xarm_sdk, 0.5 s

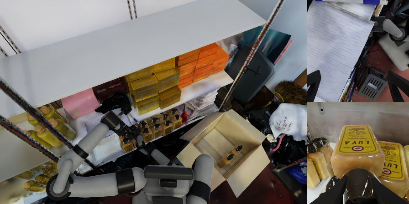R 394 264 276, 67 73 -15, 74 -68 1, 26. L 277 263 552, 28 1 -96, -61 -77 -19, 89. Camera -130 47 1441, 54 3 -84, 5 -100 0
right.set_servo_cartesian([393.9, 264.0, 275.9, 176.2, -81.6, 51.1])
right.set_gripper_position(248)
left.set_servo_cartesian([277.3, 263.5, 552.0, -169.1, -12.3, -41.0])
left.set_gripper_position(844)

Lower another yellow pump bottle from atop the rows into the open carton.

right.set_servo_cartesian([391.9, 265.8, 280.0, 198.1, -82.9, 30.0])
right.set_gripper_position(0)
left.set_servo_cartesian([277.2, 263.4, 551.8, -169.2, -12.2, -41.0])
